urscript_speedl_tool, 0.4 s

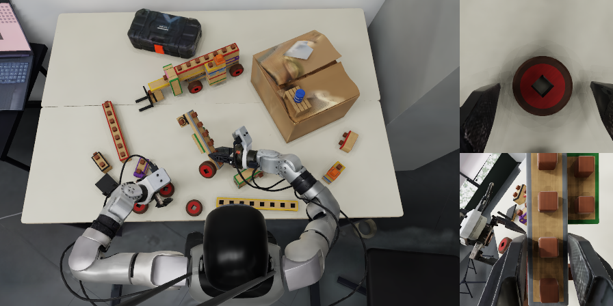R -56 917 310, -94 26 24, 35 68 64, 31. L -218 1003 218, 44 86 28, 55 -1 -83, 75. Camera 1034, -1 95 32, 100 1 0

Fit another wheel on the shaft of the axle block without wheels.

speedl(in_tool([0.000, 0.000, 0.000, 0.00, 0.00, 0.00]), a=5) # right
rq_move(255) # right
speedl(in_tool([-0.001, 0.001, 0.029, 0.00, 0.00, 0.00]), a=5) # left
rq_move(31) # left
